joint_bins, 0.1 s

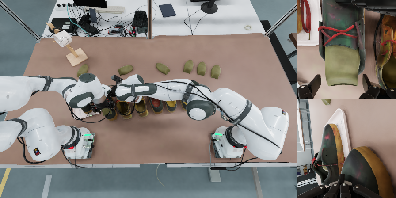R joints 55 76 30 -52 44 168 8, 302 365 87, -9 84 -54, 0 -54 -84, 0. L joints -58 -23 15 -172 1 139 -62, 168 328 115, -20 5 -98, 28 -96 -11, 80. Camera -48 16 931, 35 1 -94, 0 -100 -1

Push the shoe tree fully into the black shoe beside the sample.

128 128 128 128 128 128 128 0 128 127 125 129 128 126 125 231
